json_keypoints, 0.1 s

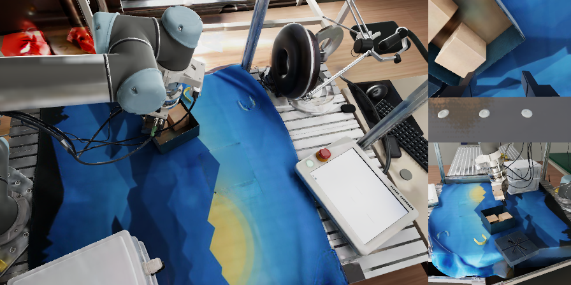R 446 152 120, -28 2 -96, -34 -94 8, 55. Camera 478 -272 815, 17 43 -89, 97 -24 7
{"arm": {"points": [478.8, 149.3, 235.3, 458.7, 186.6, 116.9, 432.8, 116.5, 123.0]}}

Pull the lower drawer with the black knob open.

{"arm": {"points": [486.3, 73.4, 233.1, 452.1, 110.8, 118.1, 434.9, 38.5, 123.8]}}
